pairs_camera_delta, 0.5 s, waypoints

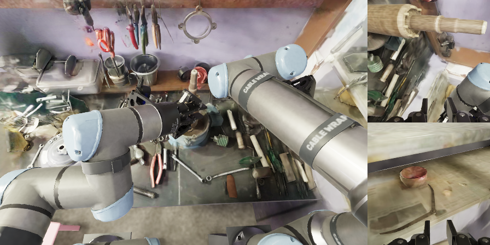R 433 8 602, 81 56 18, -44 78 -45, 24. L 46 -32 508, 69 -18 70, 31 -81 -50, 28. Camera 771, 2 -51 -86

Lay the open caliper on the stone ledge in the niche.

R: position x=+1 y=+0 z=+0 rotation rx=+0.1 ry=+0.6 rz=+0.2 grip=+1 | L: position x=+0 y=+1 z=+1 rotation rx=+0.0 ry=+0.1 rz=+0.0 grip=+1
